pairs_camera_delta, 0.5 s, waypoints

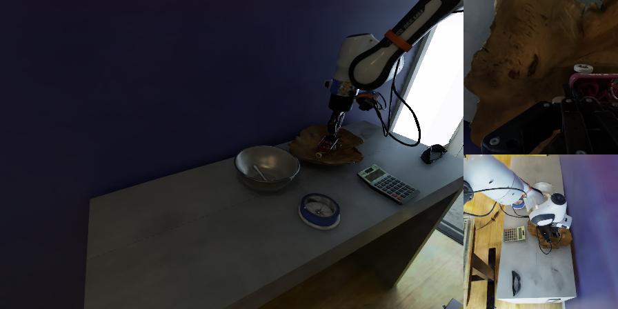R 380 -65 853, 1 84 54, -61 43 -67, 4. Camera 458, -1 -85 -53

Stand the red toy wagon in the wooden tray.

rotation rx=-0.1 ry=+0.0 rz=-0.1 grip=+19
